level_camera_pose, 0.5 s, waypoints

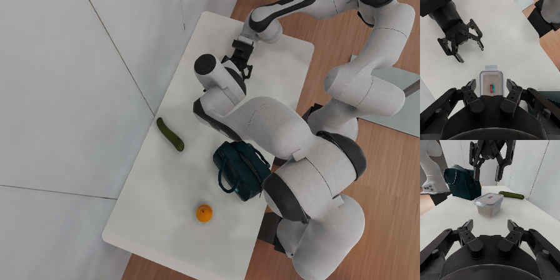R 92 1116 598, -39 31 -87, -91 0 41, 85. L 55 1025 483, 22 96 15, 57 -1 -82, 75. Camera 1171, 0 96 28, 100 0 0
R523779399461531413409500541085 L514756371522596515557499418075

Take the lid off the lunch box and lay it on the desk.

R523779399462532413409500540085 L524765378521597515558500419067
